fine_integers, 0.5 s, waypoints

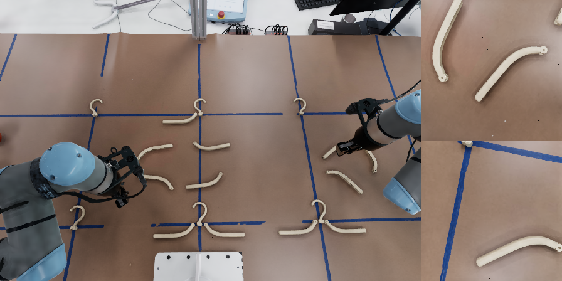R 412 -489 84, -1 -1 -100, 19 -98 0, 31. L 309 227 83, 0 0 -100, -84 -54 0, 31. Camera 190 -22 798, 36 -3 -93, -3 -100 2
41159,-48874,8432,31230,2945,-106,3125,30881,22715,8283,-27554,15089,10,3076

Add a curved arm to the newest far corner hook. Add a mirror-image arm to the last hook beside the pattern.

34221,-52021,4495,29989,9298,-68,3098,34886,16868,4139,-22557,21876,69,3021
